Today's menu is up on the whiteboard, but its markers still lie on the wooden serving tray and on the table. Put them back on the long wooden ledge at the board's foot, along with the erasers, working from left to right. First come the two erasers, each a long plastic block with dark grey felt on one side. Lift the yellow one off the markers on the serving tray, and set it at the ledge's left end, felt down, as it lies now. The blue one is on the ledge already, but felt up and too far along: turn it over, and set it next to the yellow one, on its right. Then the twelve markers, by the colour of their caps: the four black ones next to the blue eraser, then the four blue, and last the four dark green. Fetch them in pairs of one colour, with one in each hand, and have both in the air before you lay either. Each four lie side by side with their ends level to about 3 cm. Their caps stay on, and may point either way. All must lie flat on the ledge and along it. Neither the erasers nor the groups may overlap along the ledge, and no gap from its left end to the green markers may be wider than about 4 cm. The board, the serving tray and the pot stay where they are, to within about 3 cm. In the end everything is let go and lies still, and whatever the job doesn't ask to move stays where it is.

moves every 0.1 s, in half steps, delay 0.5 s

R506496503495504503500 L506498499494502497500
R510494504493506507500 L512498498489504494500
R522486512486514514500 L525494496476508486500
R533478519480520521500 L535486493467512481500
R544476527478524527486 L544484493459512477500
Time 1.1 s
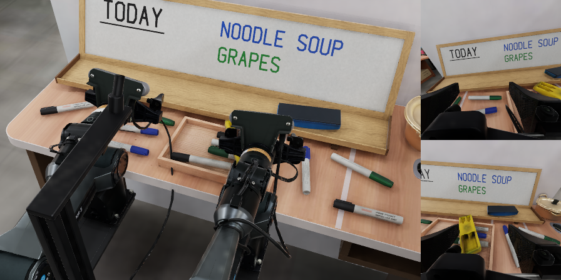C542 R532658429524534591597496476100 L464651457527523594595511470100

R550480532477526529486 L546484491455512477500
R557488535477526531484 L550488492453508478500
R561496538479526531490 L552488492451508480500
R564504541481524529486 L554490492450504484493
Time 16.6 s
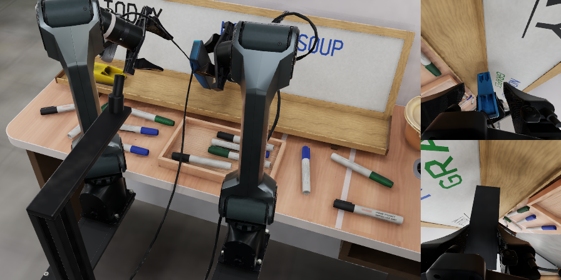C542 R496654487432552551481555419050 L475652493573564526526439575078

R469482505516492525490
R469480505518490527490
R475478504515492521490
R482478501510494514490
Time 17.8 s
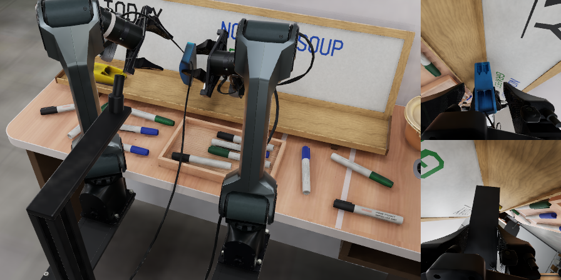C542 R488655489420530552473559424050 L475652494573564526526439575078

R500494500
hold
hold
hold
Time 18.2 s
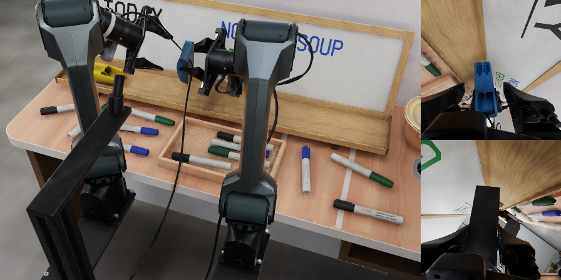C542 R487654489419527552472560425050 L475652494573564526526439575078

hold
L508510503496502499500
L515520506492504497500
L533536511485508494494
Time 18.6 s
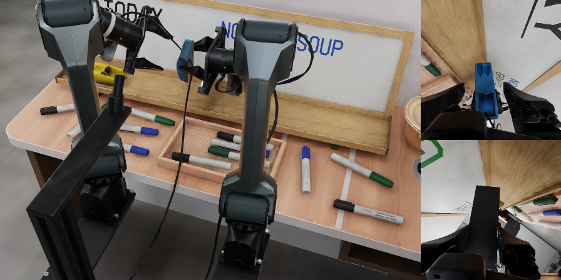C542 R487653489419526552472560425050 L475652494573564526526439575078

L550548514477512490494
L557548513481512491500
L555542509485508492500
L548530505493504495500
L537524508
L523516508502500502490
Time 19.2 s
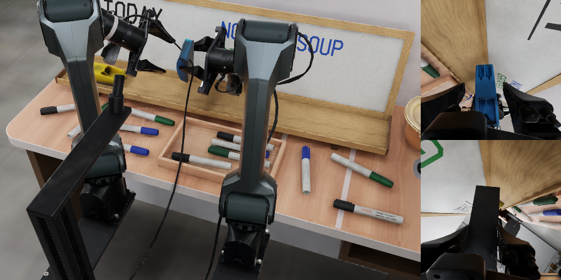C542 R487653489419526552472560425050 L478656495575563521527442577075

L512510504502500502490
L506506501502500502495
L504504501
L506506501502500502460
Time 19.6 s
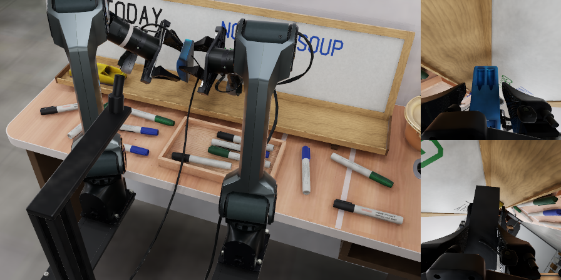C542 R487653489419526552472560425050 L485663496578561512529448581073

L506506501500500502460
L504504501500500500460
L502504500500500500460
R500502500500498500523 L502504498500500502460
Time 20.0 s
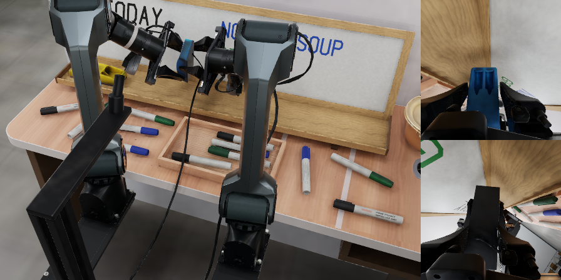C542 R487653489419526552472560425050 L488664497578561512529448580064

R500500500500498500523 L502504498500500502460
R500500500500498500518
R500504498
R507504493
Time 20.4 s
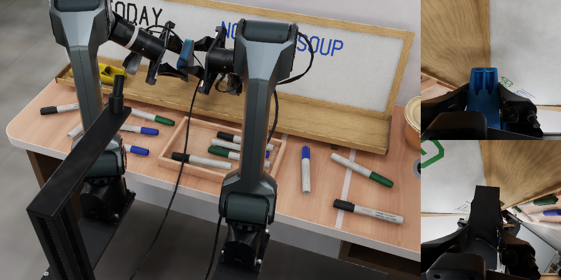C542 R487653489419526552472560425050 L488664497578561512529448580050

R514502490
R527496480498502498500
R545492473497506495500
R556492466495508493500 L494496499499498506490
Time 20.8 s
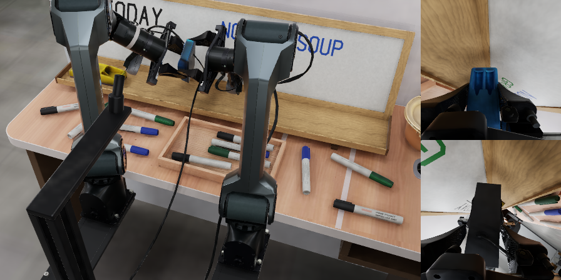C542 R487652490419526552472561426071 L488665497578562512529448580050

R559492463493510491500 L488492500500496512490
R544506450485504490500 L477486503500492528490
R528518440478500486500 L468482507502490541490
R515530433472502483496 L460480512503486547490
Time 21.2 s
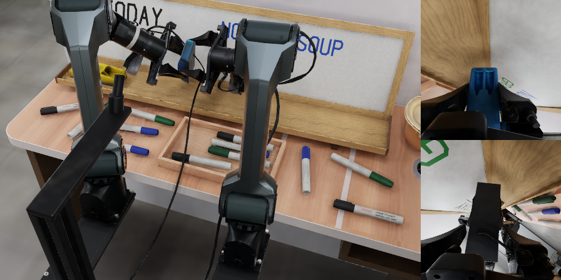C542 R489651488419526552472561426071 L488665497578562512529448580050

R509536433469504479500 L453480513504486549490
R510538437468510475490 L451484515504486551490
R512542439468512471491 L451486515504486551490
R510542439468514471488 L451490517504484551490
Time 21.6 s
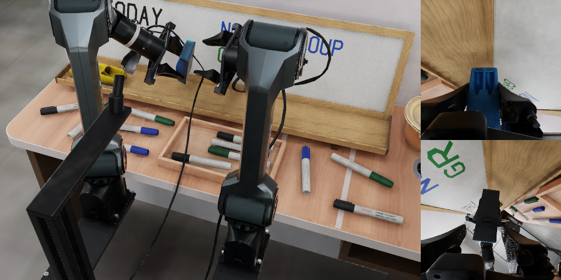C542 R497649482422532554473560425071 L486665496572569512532452582050

R508544438468514471492 L449492518504484551490
R507542440468514471488 L451496519506484552490
R509542441470512471491 L452500519506484552490
R509542443470512471489 L457506517506484550490
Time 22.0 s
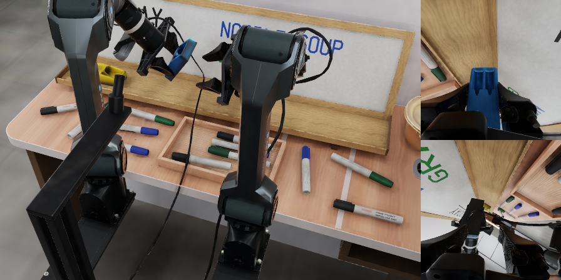C542 R498652471427548548478550416062 L479663496550586514539463584050

R511540443472512471492 L460512520508486550490
R511538445472514471489 L465522517506486552490
R510536447474514472493 L469526517504486551490
R510536451474514472493 L471528516504486551490
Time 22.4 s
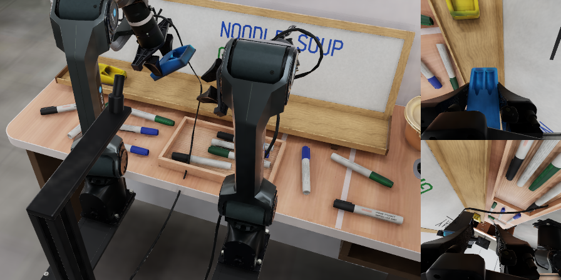C542 R498656460438566542481539410047 L472664496522597515542477588050

R511534453476512474500 L471526516504486551490
R513532455476512474500 L471524516504486551490
R510528459478512474500 L473520516504486551490
R510526461476512472500 L473522518504488539490
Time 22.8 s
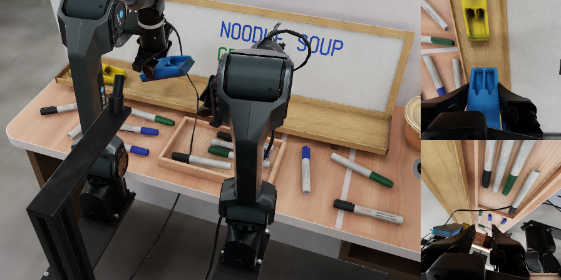C542 R498660451448579533482528406034 L467667497496599516541487590050

R510524465474512472500 L471524518504492529490
R509520469474512472500 L473524516503496517490
R510516477472512471500 L477522517505498509490
R508514487481508481500 L484514512503500505490
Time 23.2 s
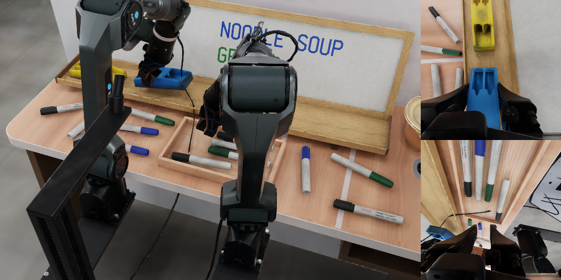C542 R498664443462590523481516403027 L462673498468593515537498593050

R507510495490506488500 L488510510
R504508499497502495500 L491510507502500502514
R504508503 L491510507502500502514
R504508503 L491508507502500502511
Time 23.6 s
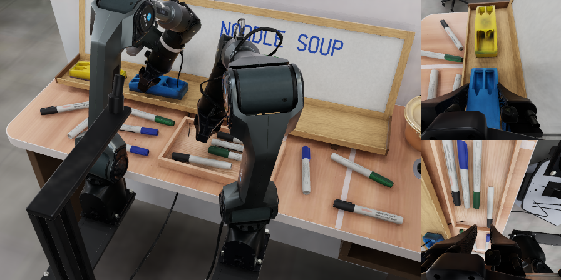C542 R499667436478597510477505403027 L458679500450586513532505595050

R504506503 L493504507
R504506503 L502490502
R502504502 L509478497
L520454491503496492500
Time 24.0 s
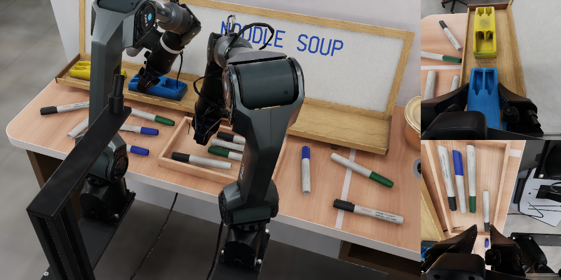C542 R499668434484599505474501403027 L458680500450585514532504595056

L527430486506494485500
L505426483506488477500
L475434478502484474500
L445454475498480475495
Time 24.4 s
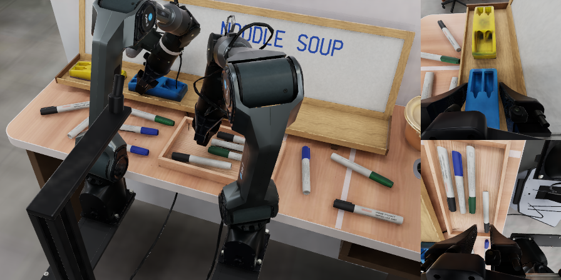C542 R499668434485599504474500403027 L457680501449585514532504595062

L429468475496478477495
L423482474496478475492
L423488472498480473494
L427492476500482472492
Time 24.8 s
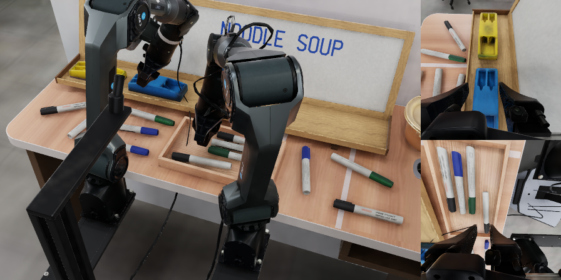C542 R500669434485599504474500403027 L458672499455588514528499596062

L428492481502484472495
L430496483504484472493
L428496483505484470494
L430500483505484470492
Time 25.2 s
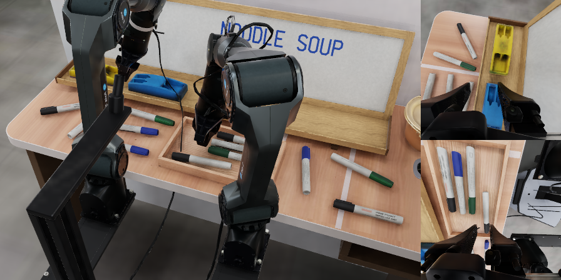C542 R500669434485599504474500403027 L446667495465594507514498599054

L430502485504484472494
L435504490506484475500
L442506495506486477500
L454504499507490481500
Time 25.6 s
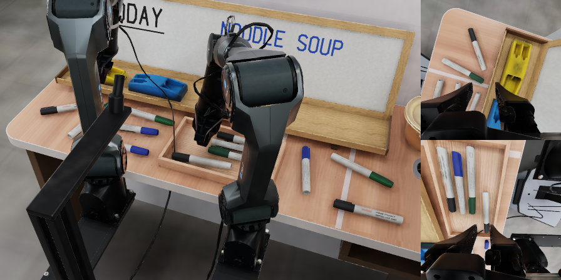C542 R500669434485599504474500403027 L433667491477597503502498600046

L465504503507492483500
L473502504505492483500
L479500505504492485500
L483500505504494486500
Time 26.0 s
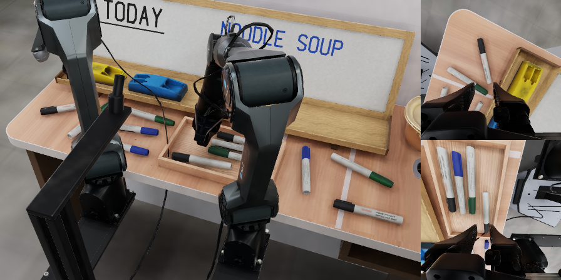C542 R500669434485599504474500403027 L419669486493600501489498599038

L491498505504496490500
L491496505504496490500
L491496505504494488500
L489498504504492486500
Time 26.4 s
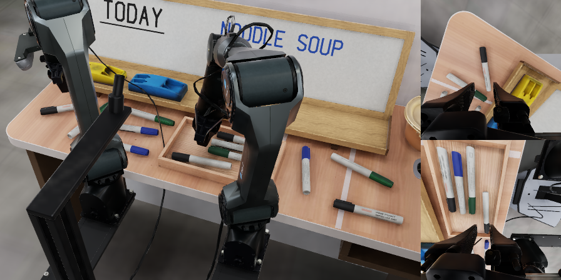C542 R500669434485599504474500403027 L412671485502600503482497598038

L489498504502492484500
L495496507504494488500
L501494508503498492500
L505492509
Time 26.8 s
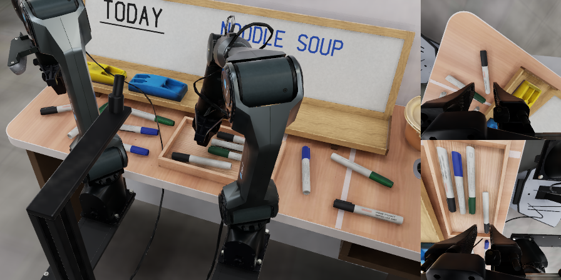C542 R500669434485599504474500403027 L409672485507600504478498597038

L505490509
L505492509
L505492509
L503494507
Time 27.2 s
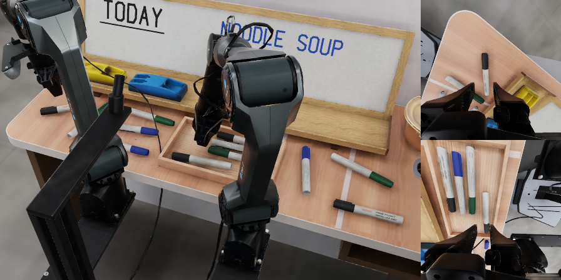C542 R500669434485599504474500403027 L407673484513599505473499596038

L502496502
hold
hold
hold
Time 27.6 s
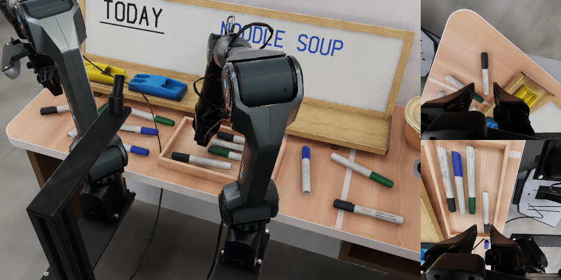C542 R500669434485599504474500403027 L407673485514599505472499596038

hold
R500512500 L502510498
R498524502 L505522497498500500500
R493548503 L511548496494498497500
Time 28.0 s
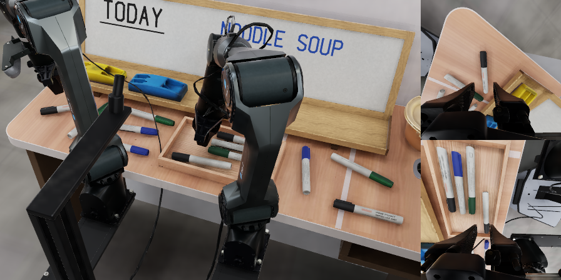C542 R500669434485599504474500403027 L407672485514599506473498596038

R489566506 L515572494493498495500
R489568506 L515576496495498495500
R487562508 L514572500
R487548506 L514556504
R487538506 L512548504
R491522505 L510530504500500500487
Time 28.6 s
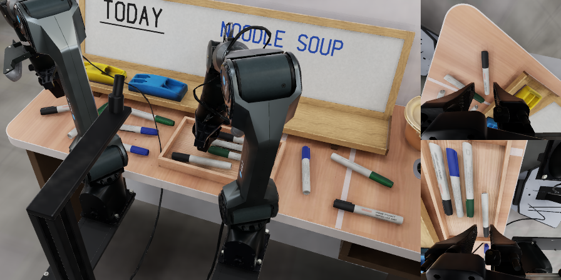C542 R500674434486599503474499403027 L408676484516599504473501596038

R493510503 L506518501500500500487
R495502503 L506510501500500500494
R496504501 L506508501
R496504501 L506510499
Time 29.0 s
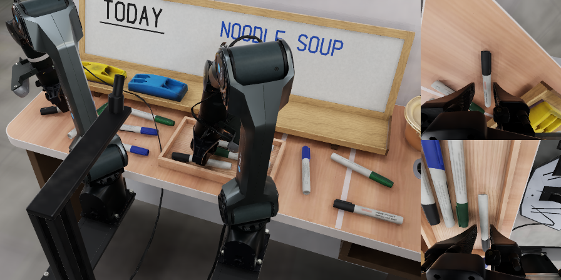C542 R498683434487599503474500403027 L410685484518598502472503596038

R496504501 L506510499
R496504499500498500473 L504508499498500500474
R498506500498498500473 L504506499500500500474
R500504498498500500486 L504504499500500500485
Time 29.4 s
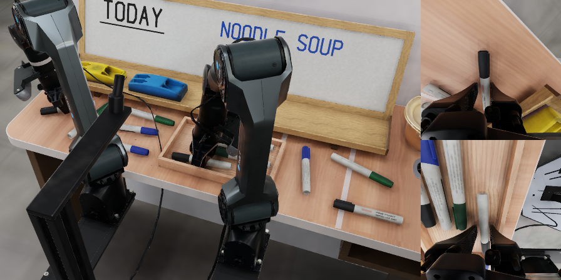C542 R498686435486599504474500403027 L410688485518598503471503596026

R500504498498500500486 L504504499500500500485
R500492498498500500486 L502492498500500500485
R500480498 L502480500
R502456502 L506454499500504500490
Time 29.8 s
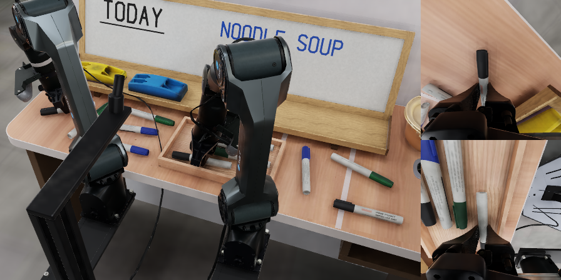C542 R497686435486599504474501403015 L410689484518598502471503596016

R503430509502500500490 L506428501504506501490
R512416526506502499490 L516412502508510501490
R520418538509502497490 L525410506510512502490
R532432552509502497490 L545424507510514502490
R537442559509502497490 L562434508510514502490
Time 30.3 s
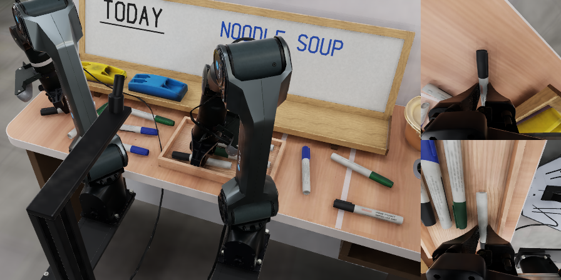C542 R497686435486599504474500403015 L411689484518598502472503596016

R538454557509502497490 L572450507510514500490
R534466552507502497490 L581464503508514499490
R530476541507500497490 L583474501508512499490
R525480534507500497490 L583478503510512500490
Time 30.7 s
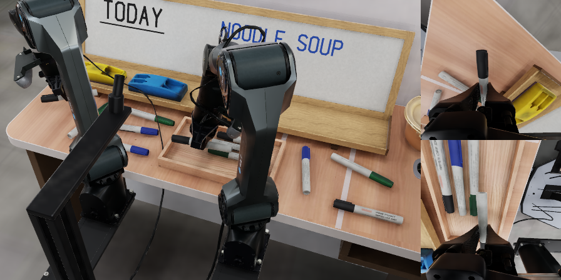C542 R498675439485599506474502403015 L414677485518598504476500597016

R519486521 L580480507510510500490
R512488512 L579482510512510500490
R509488506 L579484510512510500490
R509488506 L579486510512510500490
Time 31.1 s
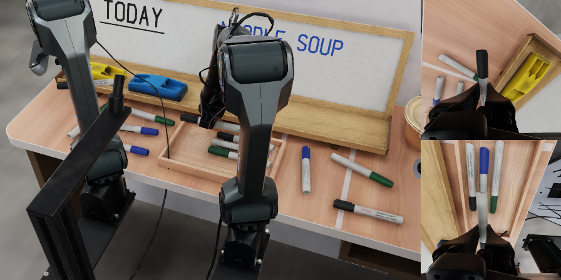C542 R502669448485598511472506404015 L424671486518598508485495599016

R509488506 L579488510512510500490
R509488506 L581488511512510500490
R506490503 L581488511512510500490
R504492501 L581488511512510500490
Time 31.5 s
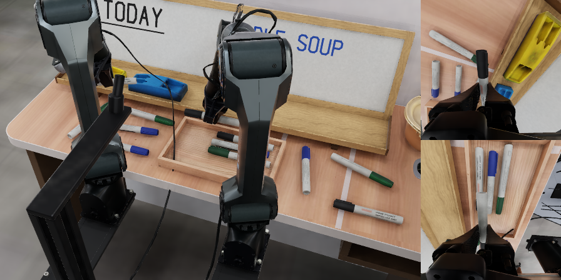C542 R504669452486598512472508404015 L439669486519598509493492599016

R502494498 L579488510514510500490
L579490510514510500490
L577490512512510500490
L577492512512512500490
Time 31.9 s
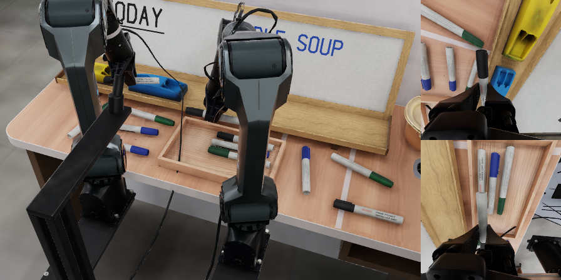C542 R505668452486598513472509404015 L455669488520597513502487599016

L577494512512512500490
L576496516514512502490
L578498518514510502490
L578496520514510500490
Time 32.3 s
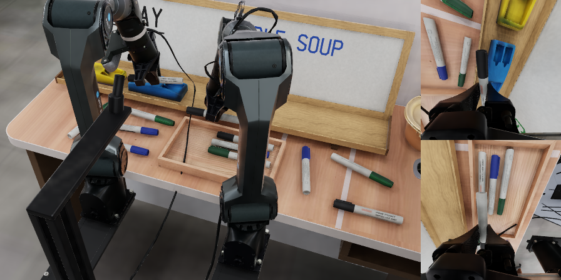C542 R505668452487598513472509404015 L470669489522596516509481598016

L574496522514510500490
L566494520512510500490
L553494521512508500490
L542492519512508500490
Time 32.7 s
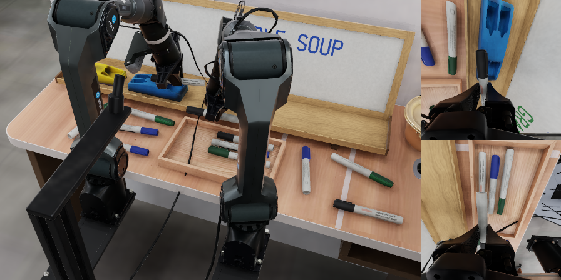C542 R505667452487598513472509404015 L483670489524595519517477596016

L534492517510506500490
L527490518510506500490
L524490518510506500490
L518488517508504499490
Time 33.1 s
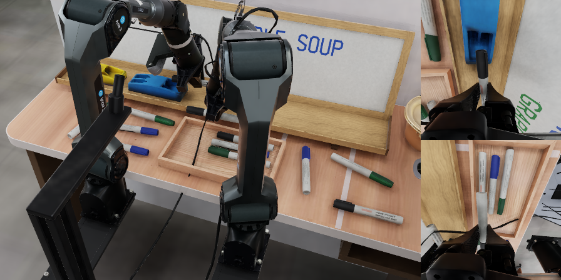C542 R505667452487598513472509404015 L496671489525595522523473593016

L516488517508504499490
L516488517510504500490
L518490515510506500490
L518490515510506500490
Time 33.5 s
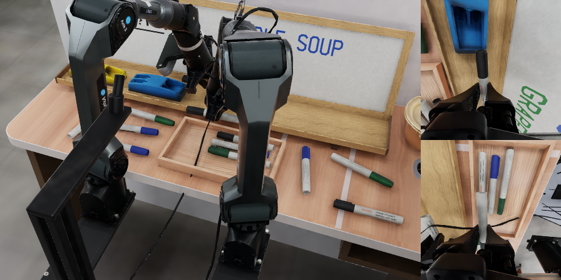C542 R505667452487598513472509404015 L501672490525594523527470592016

L512490514508504499490
L506488515506502499490
L504488515506502499490
L502486514
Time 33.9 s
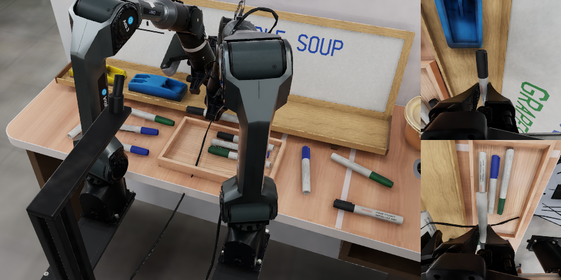C542 R505667452487598513472509404015 L504673490526593524529468590016

L502486514506502501490
L502486514
L500490510
L499494506
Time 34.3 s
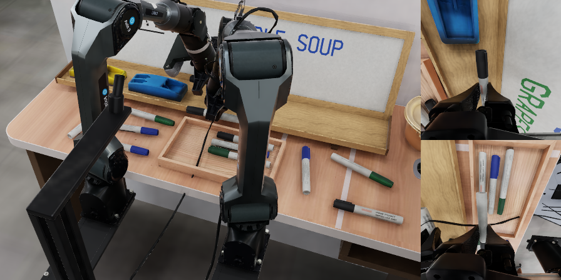C542 R505667452487598513472509404015 L505673491527593525531467589016

hold
hold
hold
hold
hold
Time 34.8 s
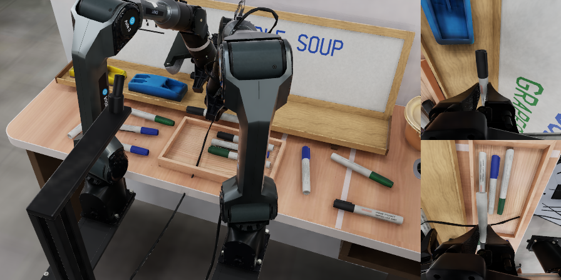C542 R505667452487598513472509404015 L506672492527592527531465588015

L502510502
L503518507
L508532511
L514540516
L515538519
L516534515
